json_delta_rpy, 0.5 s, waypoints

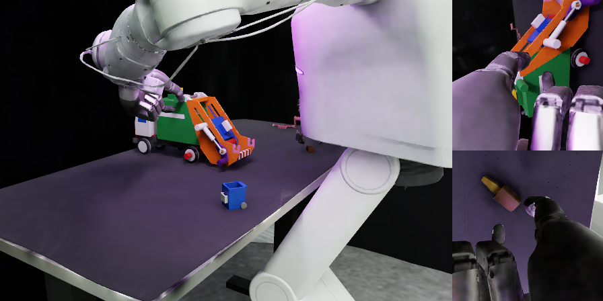R 244 -238 40, 12 -17 -98, -83 -56 0, 39, tips -42 -70 201, -38 -117 199, -18 -75 99, 1 -78 91, 19 -87 80. L 433 158 183, -39 -81 -44, 74 1 -68, 25, tips -43 79 196, -41 111 196, -17 75 101, 3 76 93, 21 82 84. Camera -227 922 338, 54 -80 -26, -83 -56 0

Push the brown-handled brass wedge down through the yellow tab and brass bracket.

{"right": {"position": {"x": 4.1, "y": -4.8, "z": -29.1}, "rotation": {"roll": 0.0, "pitch": 0.3, "yaw": 0.2}, "grip": 0.44, "thumb": {"thumb_x": 0.3, "thumb_y": -0.7, "thumb_z": -0.2}, "index": {"index_x": 0.3, "index_y": 0.8, "index_z": -0.2}}, "left": {"grip": 0.29, "thumb": {"thumb_x": 0.3, "thumb_y": 0.7, "thumb_z": -0.3}, "index": {"index_x": 0.3, "index_y": -0.8, "index_z": -0.3}}}
